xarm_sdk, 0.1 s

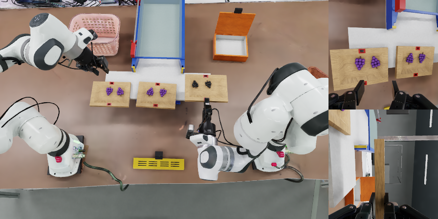R 147 -197 241, 100 -7 0, 0 0 100, 17. L 264 278 336, -2 -34 -94, -5 -94 34, 51. Camera -304 -4 1267, 38 1 -93, -2 -100 -1
right.set_servo_cartesian([147.4, -197.0, 241.1, 89.8, 0.3, 86.1])
right.set_gripper_position(161)
left.set_servo_cartesian([264.1, 278.2, 336.3, 159.9, -0.1, -2.9])
left.set_gripper_position(494)

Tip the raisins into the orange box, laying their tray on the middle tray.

right.set_servo_cartesian([152.7, -197.8, 241.0, 89.8, 0.3, 83.4])
right.set_gripper_position(0)
